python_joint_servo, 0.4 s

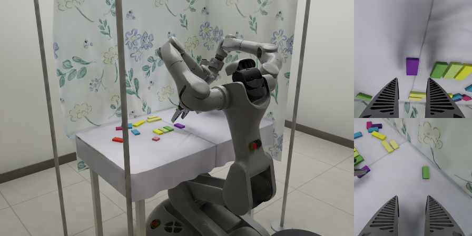R joints 48 -65 -112 -80 42 -50 68, 604 -367 131, 28 32 -91, 76 -65 0, 70. L joints -56 -5 122 -107 -7 25 -60, 520 -105 50, 57 6 -82, -11 99 0, 72. Camera -963 1163 765, 72 -61 -34, -65 -76 0
right.servo_j([0.842, -1.143, -1.947, -1.389, 0.739, -0.871, 1.195])
right.gripper.move(0.070)
left.servo_j([-0.980, -0.084, 2.121, -1.860, -0.120, 0.431, -1.046])
left.gripper.move(0.072)

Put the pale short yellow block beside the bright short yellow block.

right.gripper.move(0.071)
left.servo_j([-0.899, -0.001, 2.221, -1.444, 0.010, -0.140, -0.907])
left.gripper.move(0.076)
